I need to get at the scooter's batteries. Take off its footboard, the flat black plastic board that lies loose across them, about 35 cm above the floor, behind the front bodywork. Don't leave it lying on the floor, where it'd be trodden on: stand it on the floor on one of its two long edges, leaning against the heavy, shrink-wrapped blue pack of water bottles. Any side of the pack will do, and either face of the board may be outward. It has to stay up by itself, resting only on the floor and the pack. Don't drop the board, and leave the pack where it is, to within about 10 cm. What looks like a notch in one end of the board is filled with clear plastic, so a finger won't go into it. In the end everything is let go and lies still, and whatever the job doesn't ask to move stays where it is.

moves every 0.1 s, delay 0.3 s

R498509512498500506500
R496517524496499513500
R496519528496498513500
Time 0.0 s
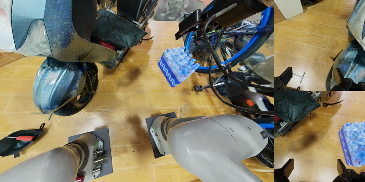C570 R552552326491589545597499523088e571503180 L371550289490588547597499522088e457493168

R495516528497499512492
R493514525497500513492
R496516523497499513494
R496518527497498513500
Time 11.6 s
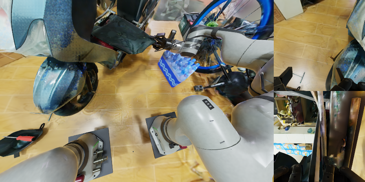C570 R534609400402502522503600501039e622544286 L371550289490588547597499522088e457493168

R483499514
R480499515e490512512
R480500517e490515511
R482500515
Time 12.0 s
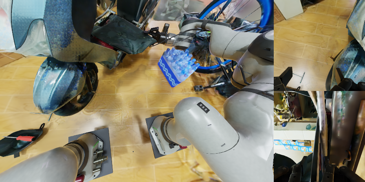C570 R523610408401503516503600501039e614548296 L371550289490588547597499522088e457493168

R487501509500500500461
R494499503500500500461
R499499500500500501465
R499499499500500501474
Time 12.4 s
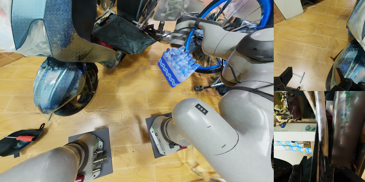C570 R516610414401503516503600501036e610552300 L371550289490588547597499522088e457493168

R499499499500500501484
R499498500500500500491
R499498500500500500491
R499498500500500500491
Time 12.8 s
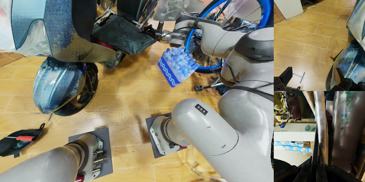C570 R516610414401503516503600501010e609552301 L371550289490588547597499522088e457493168

R501491499
R502485498501500502491
R504479497
R505480497
R504480496501500503491
R503478497501500503491
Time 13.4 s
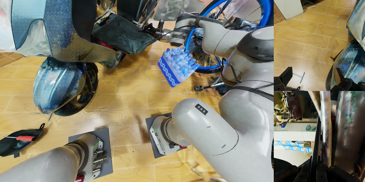C570 R517606413401502516503600502010e610550300 L371550289490588547597499522088e457493168

R502486498
R502493499
R500495500
R499495500
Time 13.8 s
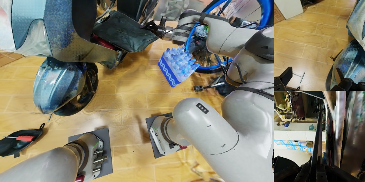C570 R518601412401501516502600503010e612548298 L371550289490588547597499522088e457493168

R500496501
R501498500
hold
hold
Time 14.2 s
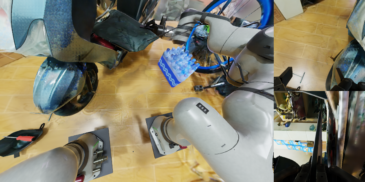C570 R518600412401500516501600503010e612547298 L371550289490588547597499522088e457493168

hold
hold
hold
hold
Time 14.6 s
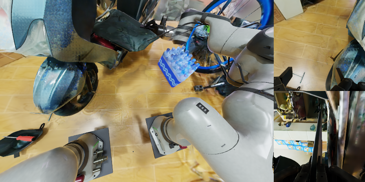C570 R518600412401500516500600503010e614545295 L371550289490588547597499522088e457493168

R516488490504501498491
R532475479508501495491
R545466469509502493491
R545467466508501493491
R532479472507501495491
R524485479506501496491e514485470
R523486481506502496491e513487471
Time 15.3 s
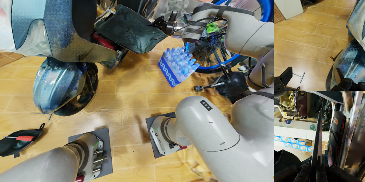C570 R534588403402506519509599515010e620536285 L371550289490588547597499522088e457493168

R516491487503501497491
R518491485503501497491
R518490484505501496491
R526486479506502495491
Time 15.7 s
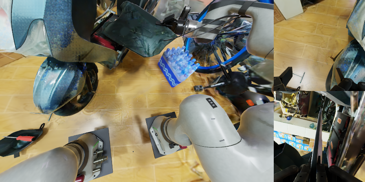C570 R544582395403509522514597522010e625528273 L371550289490588547597499522088e457493168

R521489483503502497491
R517491484503501497491
R517492486505502496491
R526487480506503495491e503488467
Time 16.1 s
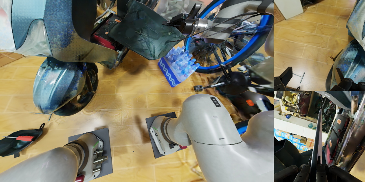C570 R552577388404513524520594528010e626521263 L371550289490588547597499522088e457493168

R521489482503502497491e504493472
R517492483503501498491
R517493486505502496491
R526487481506504495491
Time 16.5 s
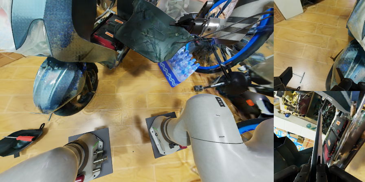C570 R561572381405517528526591533010e626517253 L371550289490588547597499522088e457493168

R521490482503503496491
R517493482504502497491
R517494485505502496491
R527489480506504495491
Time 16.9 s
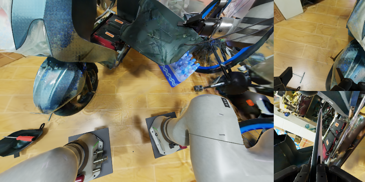C570 R569568374407520532532587538010e625513242 L371550289490588547597499522088e457493168

R521491482504503497491
R517493483504503497491
R517495485505503496491
R527490479506505494491
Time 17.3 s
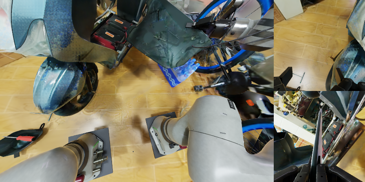C570 R578564367410522537538582542010e623510232 L371550289490588547597499522088e457493168

R520492482503504497491e494500472
R516498483504503497491e495503474
R517502484506504495491
R526501481506506494491
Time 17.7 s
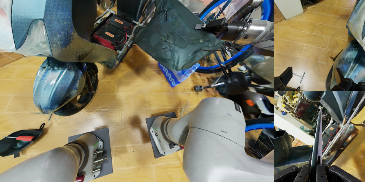C570 R586561360414525543545577545010e620508221 L371550289490588547597499522088e457493168

R526505475506506494491
R521513477506505494491
R517516484505505495491
R517519484505506495491
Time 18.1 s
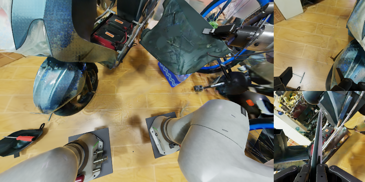C570 R594562353418528551554569548010e616508210 L371550289490588547597499522088e457493168

R516523483506506494491
R516528482506506493491e495513475
R509517488504503497491e499512483
R510516491504503497491
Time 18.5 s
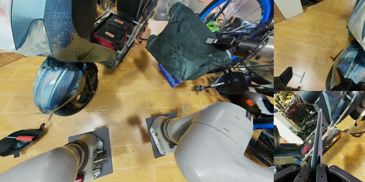C570 R601570346425531559563560549010e612510201 L371550289490588547597499522088e457493168

R512522491504505495491
R516532484505507493491
R508519486504504496491
R507518490504503497491
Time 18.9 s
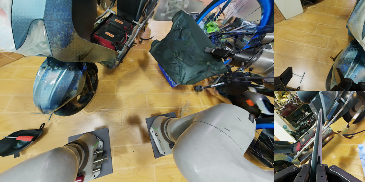C570 R606579341431532565570553548010e610513194 L371550289490588547597499522088e457493168

R509524493504504495491
R511535488504506494491
R507534485505505495491
R506532488505505495491
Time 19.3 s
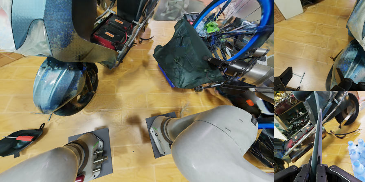C570 R610588336437533571576545546010e608516189 L371550289490588547597499522088e457493168

R506533491504505495491
R504535492503504495491
R502534492503503496491
R503534494503504496491e507526491
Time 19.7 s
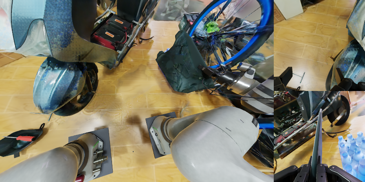C570 R613602330446533577583537542010e608522185 L371550289490588547597499522088e457493168

R503534495504504496491e507529491
R502532495504503496491
R501528495502502497491
R501517498
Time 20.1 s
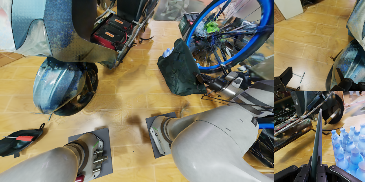C570 R615615327452533581587531539010e610529183 L371550289490588547597499522088e457493168

R500513500501500498491
R501513499
R501515499
R500512500501501499491
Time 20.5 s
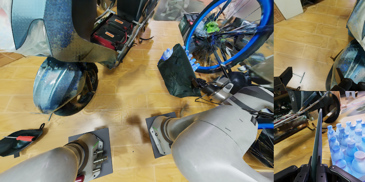C570 R615624326454533583588528538010e612535181 L371550289490588547597499522088e457493168

R500509500
R500508499
R499508499
R500508500501500498491
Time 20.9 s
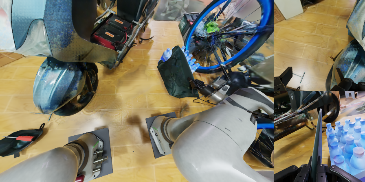C570 R616629326456532584589527537010e614538182 L371550289490588547597499522088e457493168

R500508500
R500504500
hold
hold
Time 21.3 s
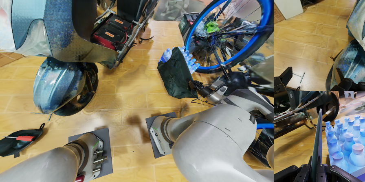C570 R616632325456533584589525537010e614540182 L371550289490588547597499522088e457493168

hold
R500502501500499500491
R501505502499498500491
R502506503
R502507503499498500491
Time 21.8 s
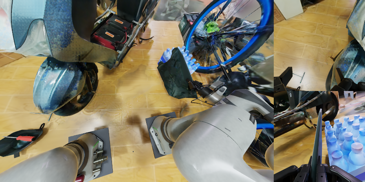C570 R616632325456533584589525537010e615541182 L371550289490588547597499522088e457493168

R501506502499498500491
R502506501
R502506502499498500491
R501507502
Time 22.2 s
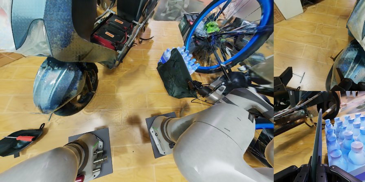C570 R616634326454534582588526539010e617541185 L371550289490588547597499522088e457493168

R501506501
R501507501
R501507500500499500491
R500507500
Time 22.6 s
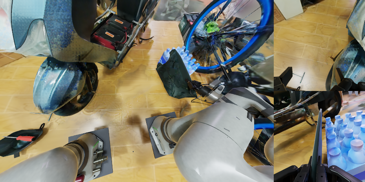C570 R617637327452535581588526540010e619542186 L371550289490588547597499522088e457493168

R501507501
R500508500
R500510499
R500500500
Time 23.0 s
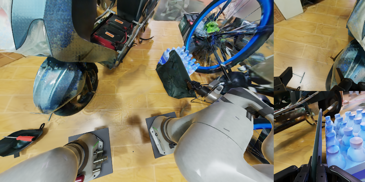C570 R618638328452534581587526541010e620543187 L371550289490588547597499522088e457493168

R500500500500500500491
hold
hold
hold
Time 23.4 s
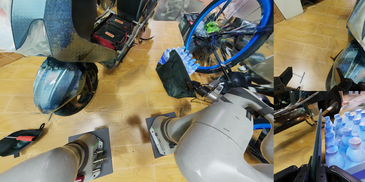C570 R618638328452534581587527541010e621544187 L371550289490588547597499522088e457493168

R500500500500500500529
R500501500500500500529
R500501500500500500528
R501504498499500499518
R501503499500500499509
R500502499
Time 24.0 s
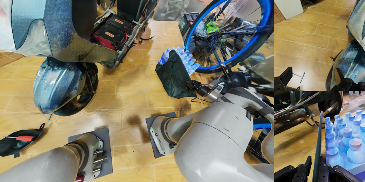C570 R618638328451533581587527541030e621544187 L371550289490588547597499522088e457493168

R503492497
R507482496
R512466494
R514458492
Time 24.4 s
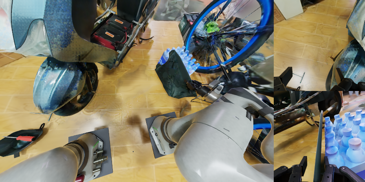C570 R618638328452533581587526541039e620542187 L371550289490588547597499522088e457493168

R514456492
R514457493
R507475497
R501492499
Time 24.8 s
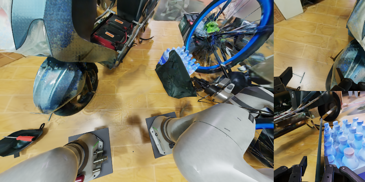C570 R624623325452534581587526541039e615535184 L371550289490588547597499522088e457493168

R497502502
R500501502
hold
hold
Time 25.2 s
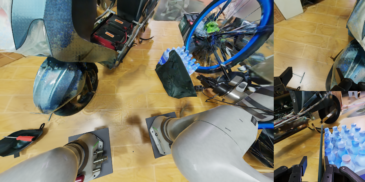C570 R626617324452534581587526541039e611530183 L371550289490588547597499522088e457493168

hold
hold
hold
hold
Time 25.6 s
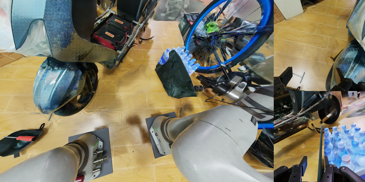C570 R626617324452534581587526541039e612531183 L371550289490588547597499522088e457493168

hold
hold
hold
hold
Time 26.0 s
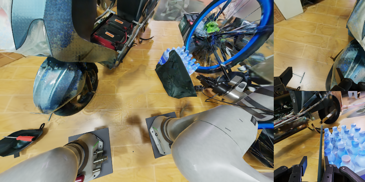C570 R626617324452533581587526541039e612531183 L371550289490588547597499522088e457493168

hold
hold
hold
hold
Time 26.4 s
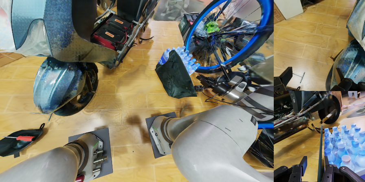C570 R626617324452533581587526541039e612531183 L371550289490588547597499522088e457493168

done
